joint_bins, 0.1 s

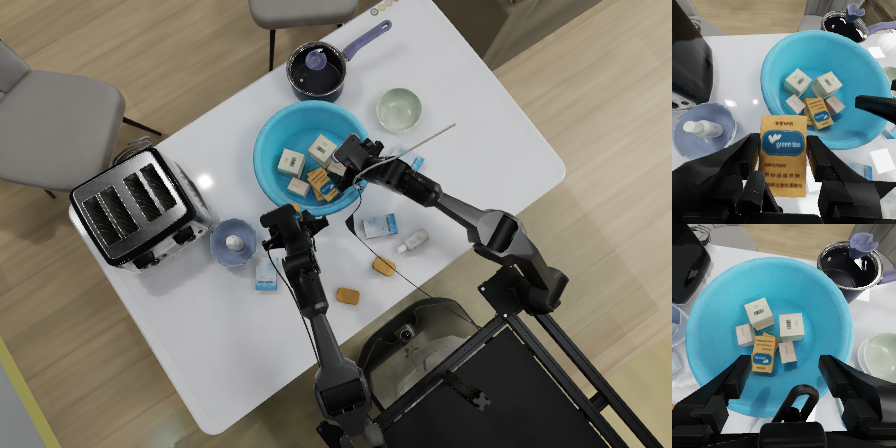R joints 23 131 -130 -6 54 16, 556 -84 165, 56 14 -81, 20 -98 -4, 81. L joints -18 122 -110 -2 49 -8, 514 109 181, 55 -22 -80, -27 -96 7, 50. Camera 299 137 1258, 13 -10 -99, -61 -80 0

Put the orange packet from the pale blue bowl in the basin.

123 122 136 132 128 120 237 124 134 115 132 132 120 133
